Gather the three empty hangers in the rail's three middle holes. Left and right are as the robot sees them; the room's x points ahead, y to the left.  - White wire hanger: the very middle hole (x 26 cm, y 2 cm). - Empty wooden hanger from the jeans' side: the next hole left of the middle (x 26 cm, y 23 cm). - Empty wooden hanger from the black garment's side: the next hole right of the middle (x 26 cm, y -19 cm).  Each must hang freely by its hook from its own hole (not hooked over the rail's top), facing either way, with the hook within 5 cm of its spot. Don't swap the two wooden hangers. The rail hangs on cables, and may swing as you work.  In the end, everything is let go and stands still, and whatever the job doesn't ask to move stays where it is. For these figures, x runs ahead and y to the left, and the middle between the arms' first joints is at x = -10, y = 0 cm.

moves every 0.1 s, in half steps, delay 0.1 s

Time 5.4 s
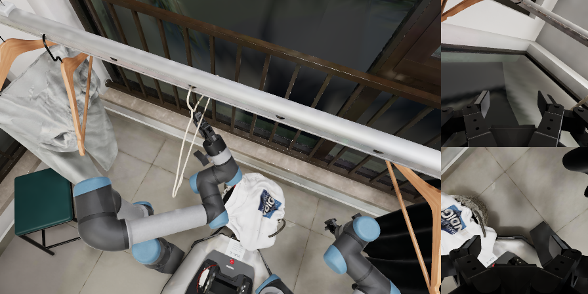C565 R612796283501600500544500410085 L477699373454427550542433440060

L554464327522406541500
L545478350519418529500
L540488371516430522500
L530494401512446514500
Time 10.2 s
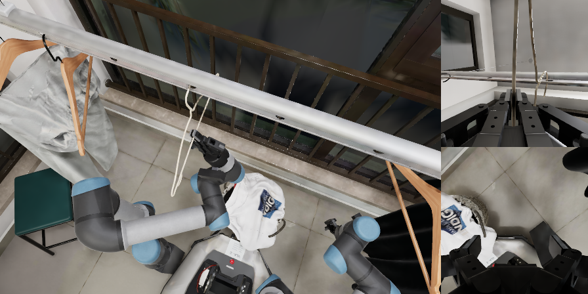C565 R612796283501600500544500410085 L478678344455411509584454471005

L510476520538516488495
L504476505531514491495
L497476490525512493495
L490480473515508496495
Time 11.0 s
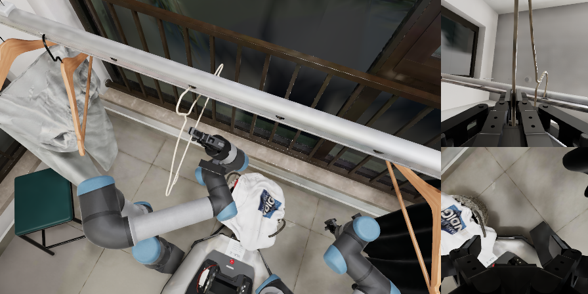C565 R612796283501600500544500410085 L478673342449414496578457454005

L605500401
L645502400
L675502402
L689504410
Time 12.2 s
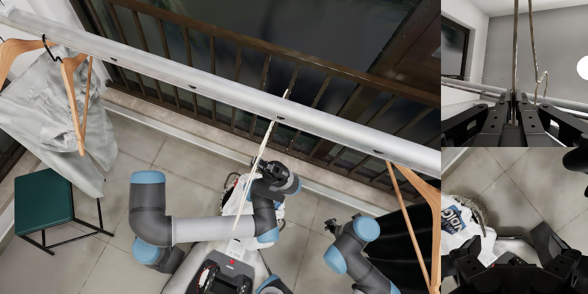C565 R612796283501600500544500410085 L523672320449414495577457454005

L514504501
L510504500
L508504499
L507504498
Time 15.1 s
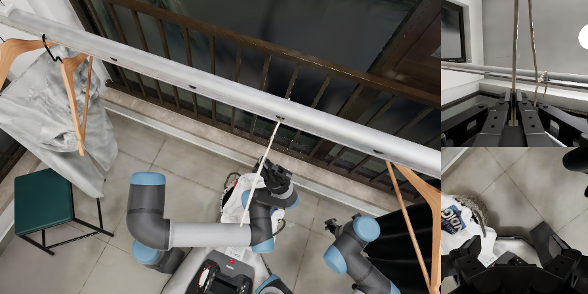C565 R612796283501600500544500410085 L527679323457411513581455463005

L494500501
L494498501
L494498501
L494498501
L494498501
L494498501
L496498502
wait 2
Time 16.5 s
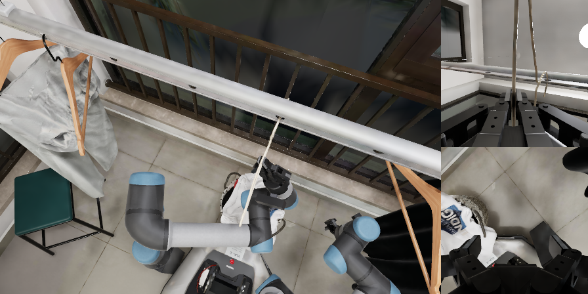C565 R612796283501600500544500410085 L527679323457411514581455463005

L500500500500500500535
L500500500500500500529
L500500500500500500513
hold
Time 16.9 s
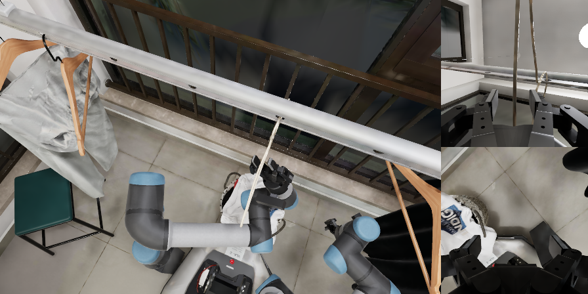C565 R612796283501600500544500410085 L527679323457411514581455463040

hold
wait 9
L504510498500500500520
L508518496500500500520
L516546495501500498520
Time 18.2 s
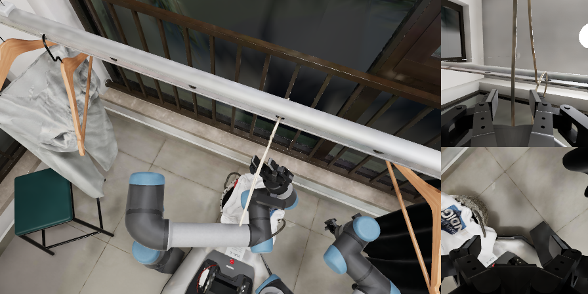C565 R612796283501600500544500410085 L527679323457411514581455463040

L526572492500500500520
L516614499500496497511
L502646507500492497500
L454656529498484493500
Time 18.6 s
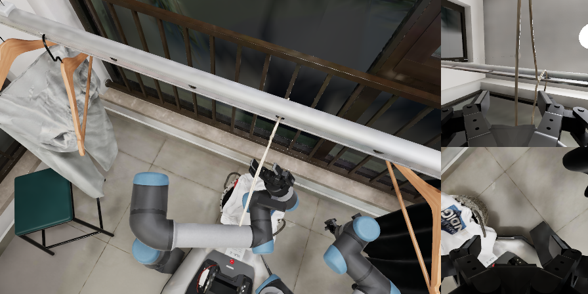C565 R612796283501600500544500410085 L529686323457411514581455463060

L410654548498478493500
L366630568497474490500
L335608580495470489500
L314582589495470489500
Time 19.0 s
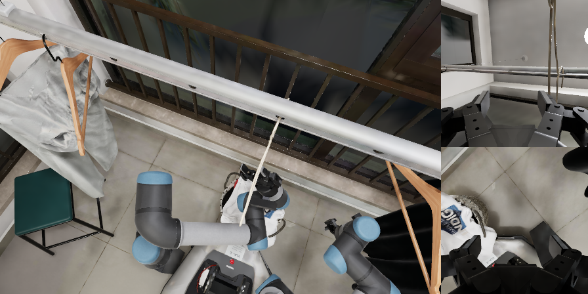C565 R612796283501600500544500410085 L520704328453412511582452470060

L300562594495470489500
L293544597495470489500
L291532597495472489500
L288522598495472489500
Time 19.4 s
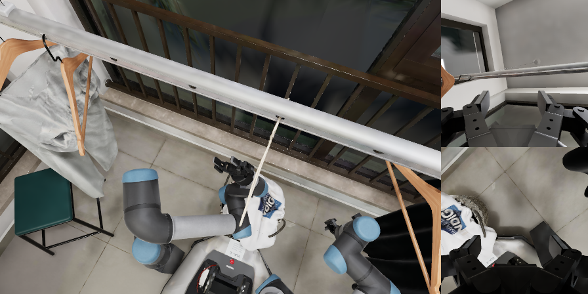C565 R612796283501600500544500410085 L497712339448415507583448482060

L288516598495474489500
L287510599497474490500
L287506599497476490500
L287502599497478490500
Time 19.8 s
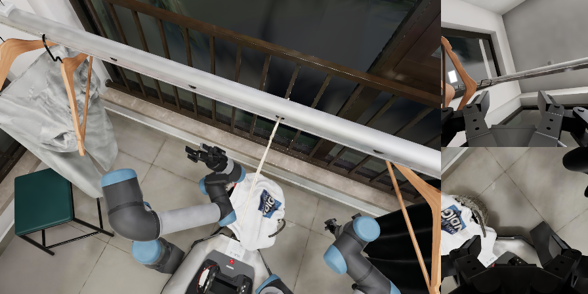C565 R612796283501600500544500410085 L475714350444417503583444491060

L287498599497478490500
L287494599499480492500
L287490599498482493500
L286486597498484493500
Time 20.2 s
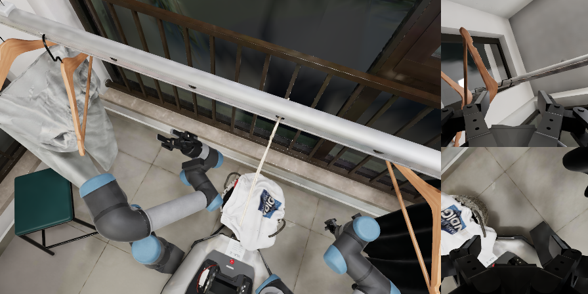C565 R612796283501600500544500410085 L446714364441419498581441500060

L286482597499486494500
L292476591499488494500
L299472586499488494500
L323466574500492497500
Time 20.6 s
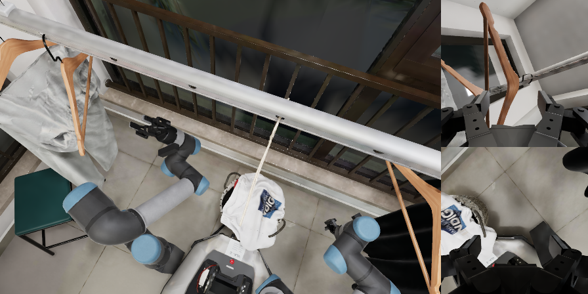C565 R612796283501600500544500410085 L421712376439421495579439505060

L345462560500494497500
L383464541
L414466526
L446474513
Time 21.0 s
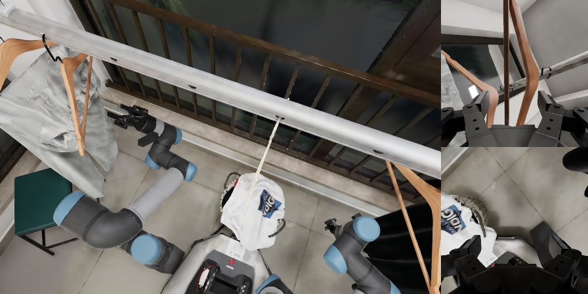C565 R612796283501600500544500410085 L402708383439421494578438508060

L468482506
L483490503
L492494501
L496496502
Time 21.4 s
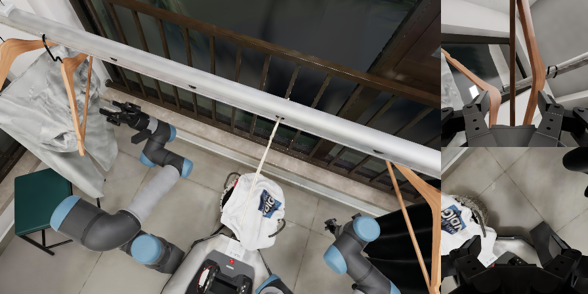C565 R612796283501600500544500410085 L397706385439421493578438508060

hold
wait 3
L494492498500500500494
L488486499500500500494
L474468496500500500487
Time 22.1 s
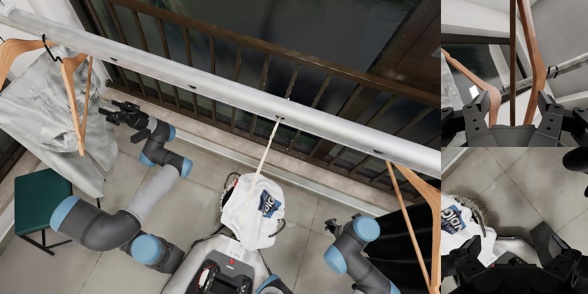C565 R612796283501600500544500410085 L396705385438421493578438508060

L458450494500500500487
L447436491500500500484
L440426491500500500487
L447434491500500500484
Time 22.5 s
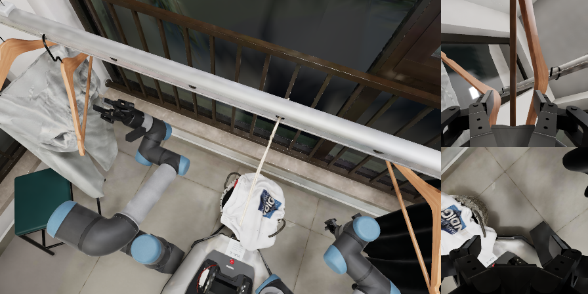C565 R612796283501600500544500410085 L392700384438421493578438508048

L456444493500500500487
L469462495500500500460
L481476496500500500460
L490486497500500500463
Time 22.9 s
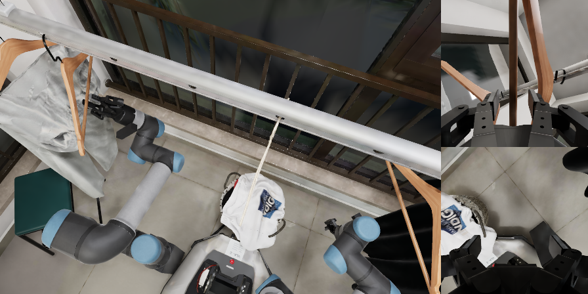C565 R612796283501600500544500410085 L387693384438421493578438508036

L494494498500500500466
L498496499500500500475
L498498499500500500490
L500500500500500500490
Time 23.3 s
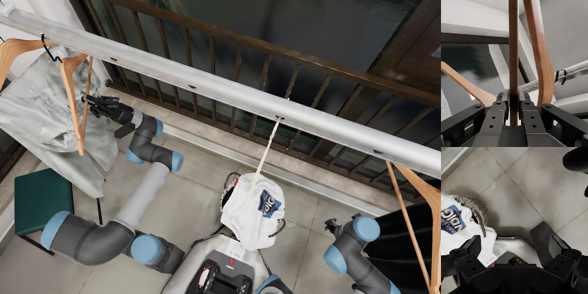C565 R612796283501600500544500410085 L386692384439421494578438508010

L501500498500500500490
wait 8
L499502504503502500490
L497500510506506502490
L496498526514514501490
L495496541522520501490
L498492558530528502490
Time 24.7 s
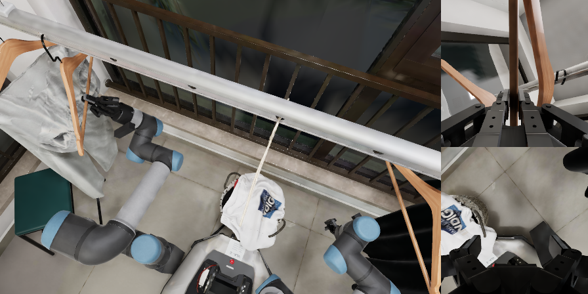C565 R612796283501600500544500410085 L386692384438421493578438505010

L500490572536532501490
L506484581542534501490
L509482586546534499490
L516476586548534495490
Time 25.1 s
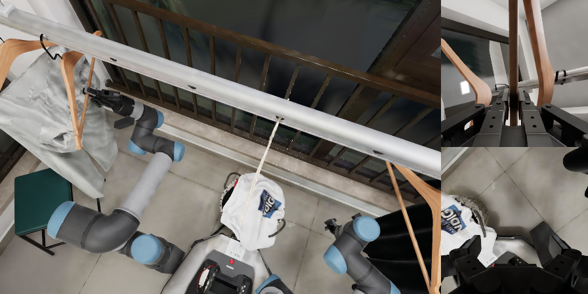C565 R612796283501600500544500410085 L386691391438422490578439489010

L520472584549534494490
L527470579547536493490
L532466575546538491490
L535466565541536491490
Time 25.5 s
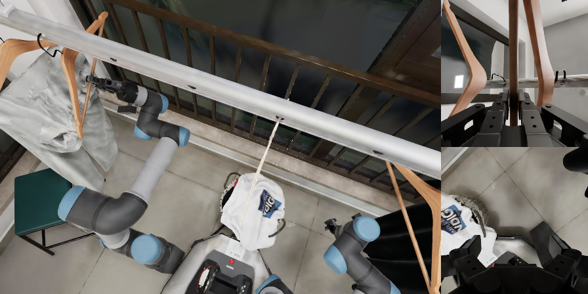C565 R612796283501600500544500410085 L388687402434426484573443463010

L536464556537536490490
L534464545533530489490
L530462537530526490490
L517468515523518492490
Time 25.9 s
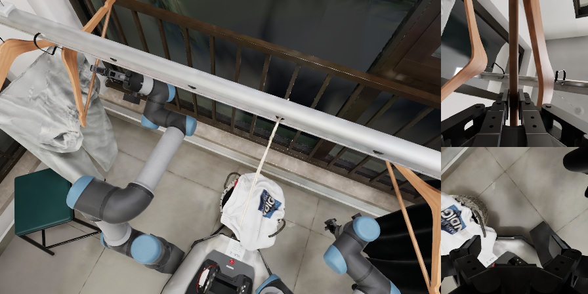C565 R612796283501600500544500410085 L392683408429431482565447446010

L505474494516510495490
L501482464510506497490
L502490440504502498490
L542492422
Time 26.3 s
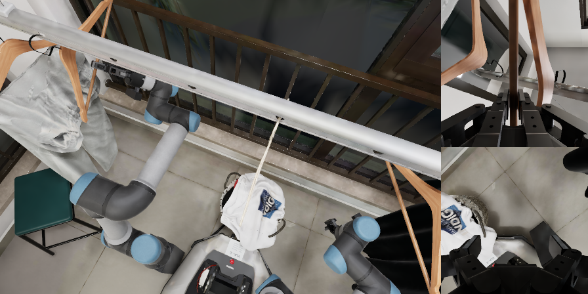C565 R612796283501600500544500410085 L394679408426435481560450437010

L583496410
L628498405
L661500405
L683500405
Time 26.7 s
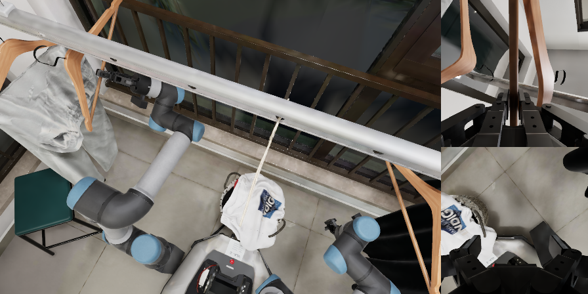C565 R612796283501600500544500410085 L400678399426436481559450436010

L694500406
L699500407
L702500407
L705500409
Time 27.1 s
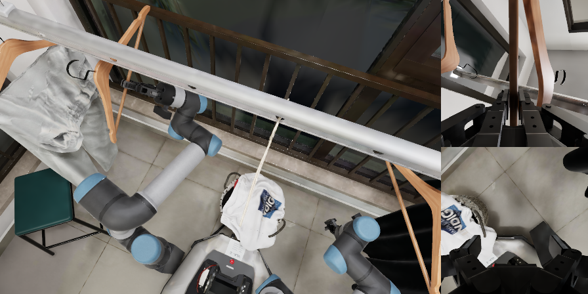C565 R612796283501600500544500410085 L425678387426436481559450436010

L708500411
L708500414
L710502415
L706502420
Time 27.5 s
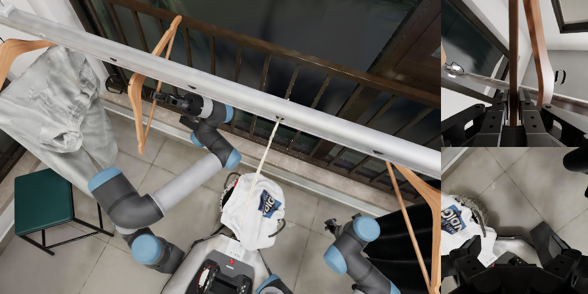C565 R612796283501600500544500410085 L447678377426436481559450436010

L704502424
L687502441
L668502456
L632502478
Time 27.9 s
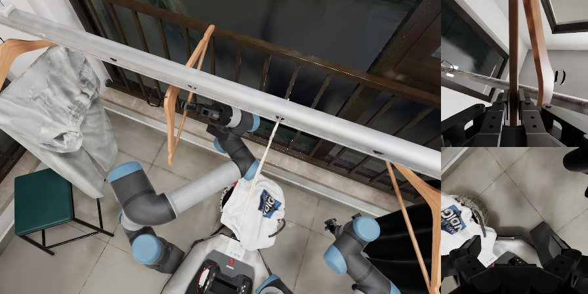C565 R612796283501600500544500410085 L471678368426436481559450436010

L600502496
L565500503
L540500507
L522500506
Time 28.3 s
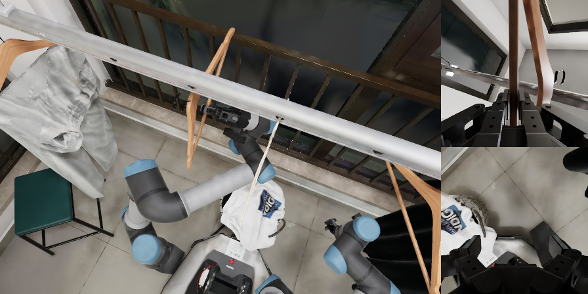C565 R612796283501600500544500410085 L487678365425436481559450436010

L514500505
L508502503
L505502504
L505502504
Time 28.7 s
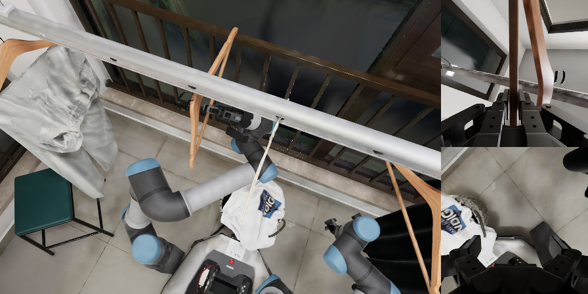C565 R612796283501600500544500410085 L488678365425436481559450436010

L503500502
L503500502
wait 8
L505500504
L510500507
L513500512
L516500519
L514504522
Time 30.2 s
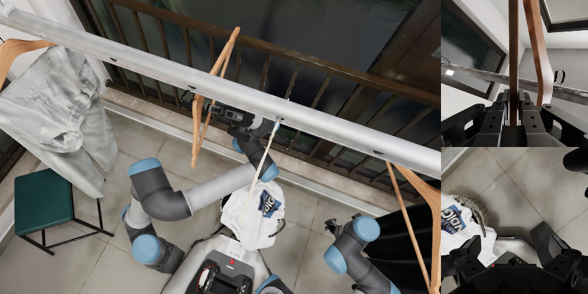C565 R612796283501600500544500410085 L490678366426436481559450436010

L511510523
L503520512492500504490
L497528500485500507490
L488538479475500511490
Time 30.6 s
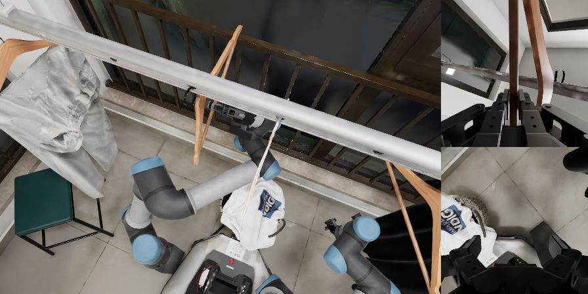C565 R612796283501600500544500410085 L492679368426435482559450437010

L478542459468500514490
L470544443461500516490
L463544431457500518490
L461540425456500520490
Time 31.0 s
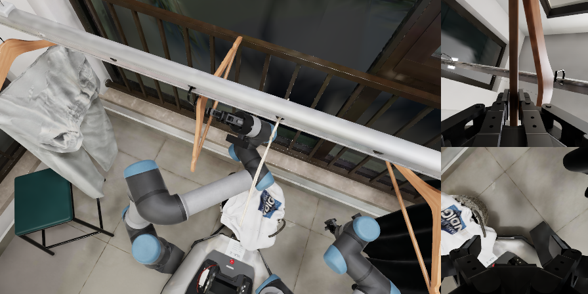C565 R612796283501600500544500410085 L490684365430429490562446443010

L459536421453500520490
L457532417453500520490
L455526415453500520490
L457522417456500520490
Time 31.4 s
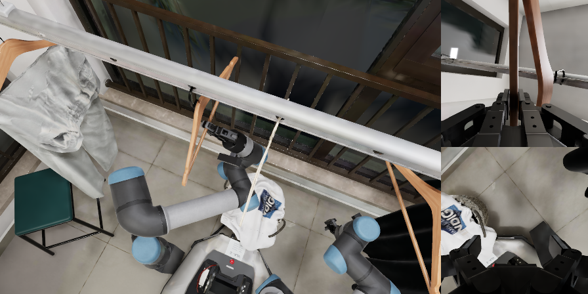C565 R612796283501600500544500410085 L486689356436423504567442454010

L457516419457500518490
L465512435465500517490
L470508449472500512490
L479506467481500509490
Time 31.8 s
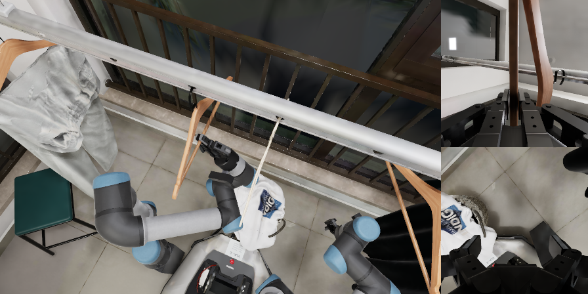C565 R612796283501600500544500410085 L482691346442420518572440465010

L485502479489500505490
L491502489493500502490
L494500495
L495500496
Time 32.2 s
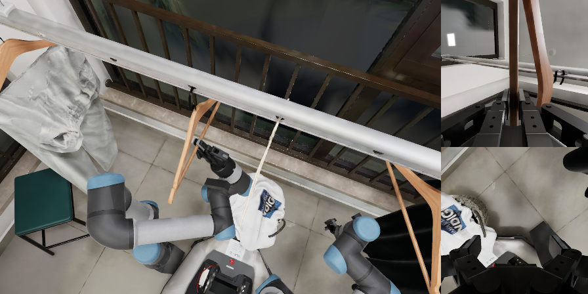C565 R612796283501600500544500410085 L480691343444420523573440468010

L496500499
L496500499
L496500499
L496500499
L496500499
L496500499
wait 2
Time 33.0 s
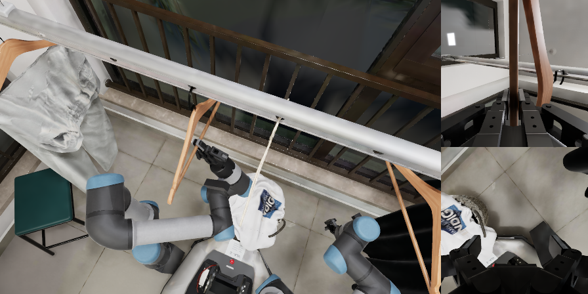C565 R612796283501600500544500410085 L480691343445420524574440469010

hold
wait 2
L501500498500500500530
L501500498500500500530
L500500500500500500530
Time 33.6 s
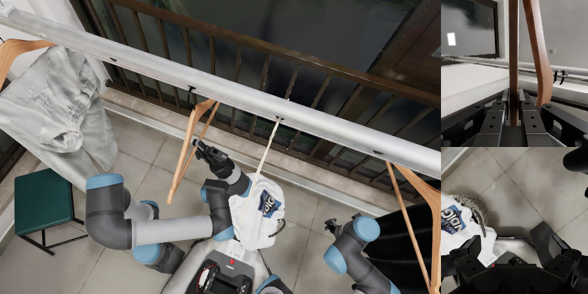C565 R612796283501600500544500410085 L480691343445420524574440469010

L500500500500500500530
L500500500500500500525
L500500500500500500509
hold
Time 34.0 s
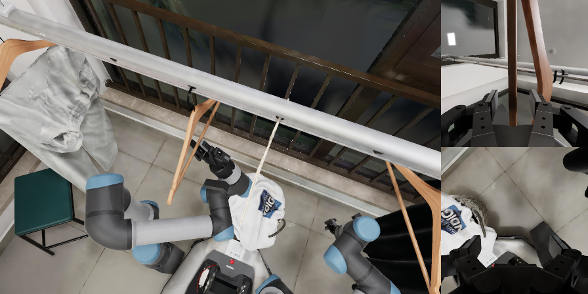C565 R612796283501600500544500410085 L480691343445420524574440469040

hold
hold
hold
hold
hold
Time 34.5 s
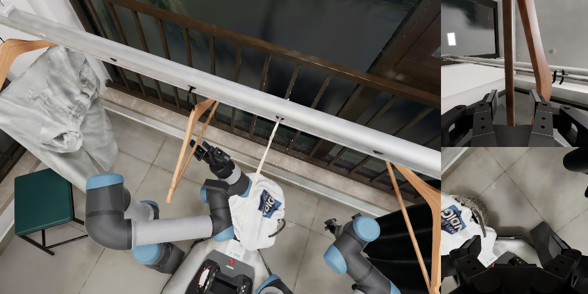C565 R612796283501600500544500410085 L480691343445420524574440469040

hold
hold
hold
hold
hold
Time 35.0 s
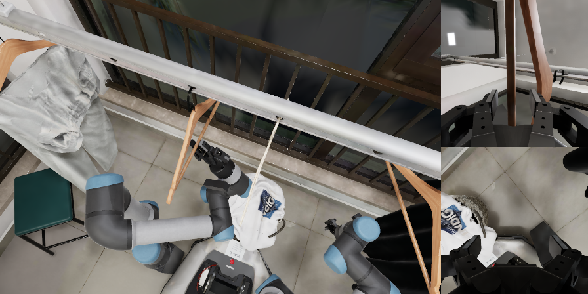C565 R612796283501600500544500410085 L480691343445420524574440469040

hold
hold
hold
R494500505503502502475 L506508499500500500520
R487502511504506505475 L511514495500500500520
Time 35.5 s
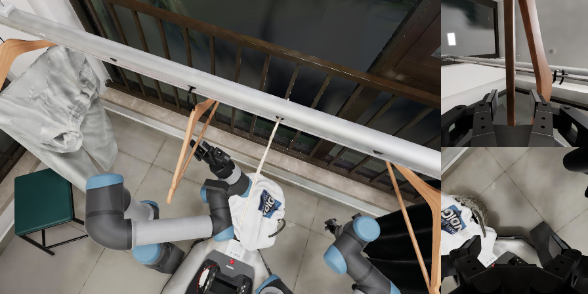C565 R612796283501600500544500410085 L480691343445420524574440469040

R469502522509512511475 L524538490500500500520
R452502535514520518490 L535560486502500501520
R428500551520530530489 L535598486502500501512
R406498565526538539500 L531628488
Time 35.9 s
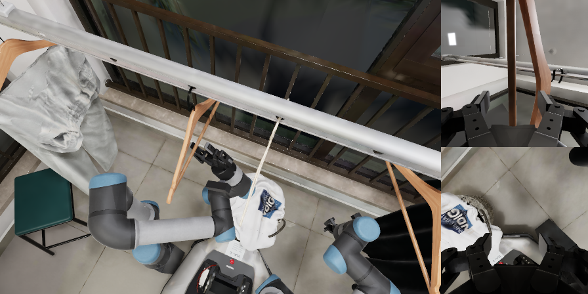C565 R610796285498600503541503409060 L481694342445420524573440469060

R378488582530548551500 L484636508
R357480594533556564500 L438632527
R341462602531562577500 L389602548
R333446606529566586500 L352574563
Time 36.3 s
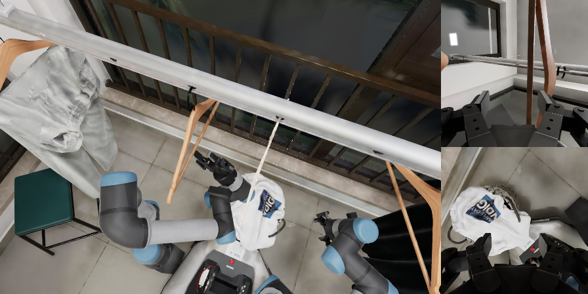C565 R596795295480596518519522404060 L481710342445420523574440469060

R331426602523568594500 L334544572
R334410599517566599500 L327522574
R342394591511562604500 L342508568
R350382584506558608500 L358498560
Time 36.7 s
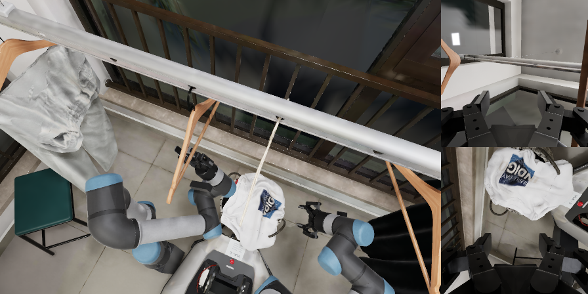C565 R576787308454581538482533407060 L463717351445420523574440469060

R364370572500552612500 L391496544
R374360564498546615500 L416494533
R391350554494540617500 L447496521
R404344547491536617500 L469496512
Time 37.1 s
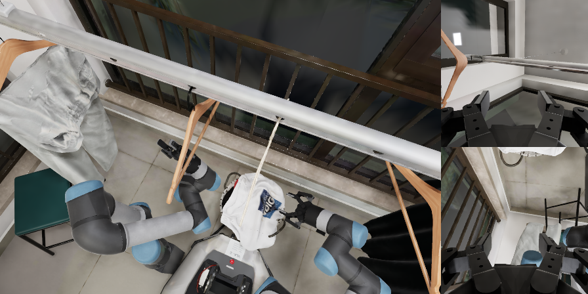C565 R559772318434554552449518416060 L448717357445420523574440469060

R420338536487528619500 L482498507
R434334526484522620500 L492498504
R451332516483514621500 L496500502
R466332510482510620500
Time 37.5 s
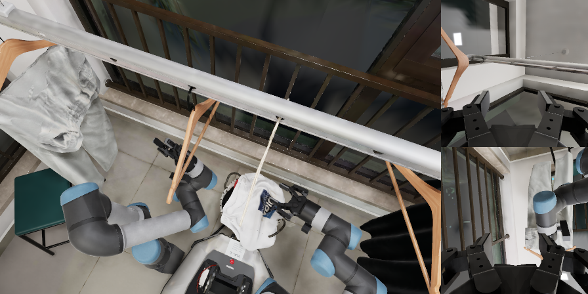C565 R549753323423520560437486424060 L446716358445420523574440469060

R483332503481502622500
R496334495481496622500
R513338485483488621500
R525342479483484621500
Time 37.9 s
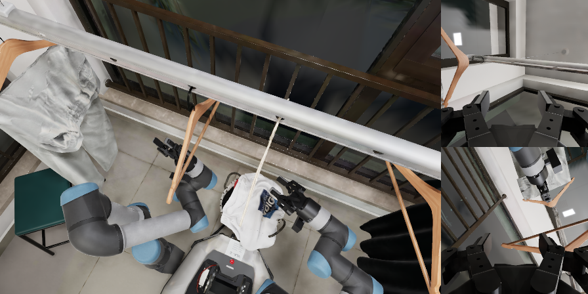C565 R546733324424485563451451428060 L446716358445420523574440469060

R541350471486478621500
R555358466489472621500
R569368459491466617500
R581378453494462617500
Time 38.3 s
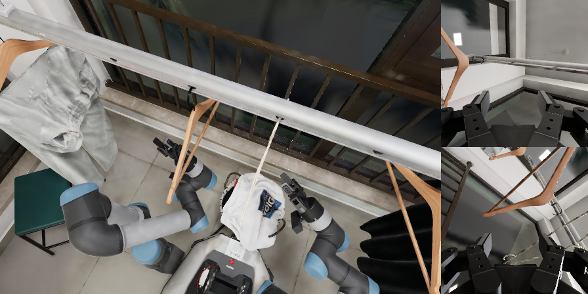C565 R550714321435452559488430429060 L445716358445420523574440469060

R593390447498458615500
R601400443501454614500
R612416438505450612500
R620428434510448611500
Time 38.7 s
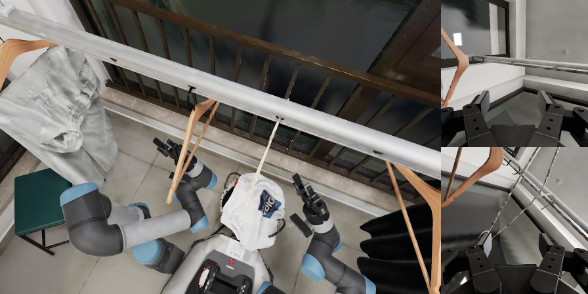C565 R559701316453428552528432432060 L445716358445420523574440469060

R628446430514444609500
R635458427521442607500
R640476424528440604500
R642490420532440602500
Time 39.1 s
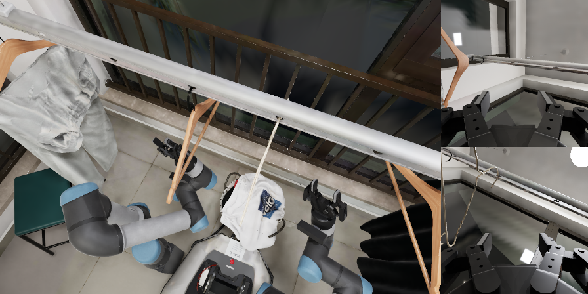C565 R575692307485409539572463442060 L445716358445420523574440469060

R644510417539440600500
R645526413543440598500
R641542412548442594500
R637556414553444590500
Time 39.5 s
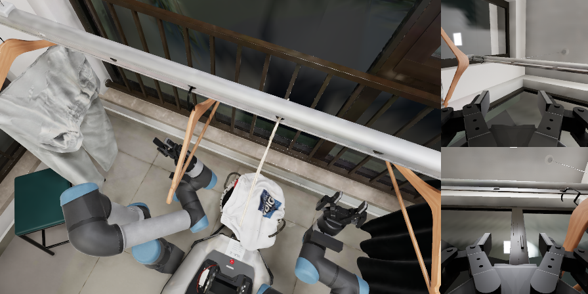C565 R593691297517405525592506461060 L445716358445420523574440469060

R623564419553450580500
R609570426551456572500
R589566436546464559500
R572562446541472549500
